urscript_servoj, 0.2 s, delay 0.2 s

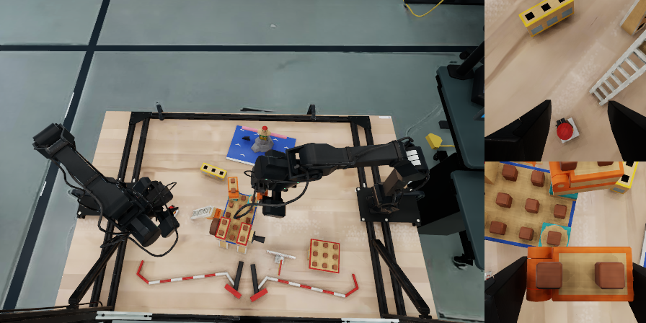R joints 5 101 95 -61 5 5, -16 -40 214, 5 42 -91, 100 -4 4, 63. L joints -39 67 47 -65 -36 -76, -44 249 144, 41 -43 -81, -78 -62 -6, 42. Camera -307 13 1034, 42 1 -91, 2 -100 0
servoj([0.0838, 1.7547, 1.6656, -1.0563, 0.0884, 0.0912]) # right
rq_move(53) # right
servoj([-0.6875, 1.1771, 0.8278, -1.1399, -0.6316, -1.3270]) # left
rq_move(120) # left

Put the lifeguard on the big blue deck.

servoj([0.0958, 1.7751, 1.6937, -1.0423, 0.1178, 0.1782]) # right
rq_move(185) # right
servoj([-0.7340, 1.1367, 0.7316, -1.0959, -0.6728, -1.4061]) # left
rq_move(121) # left
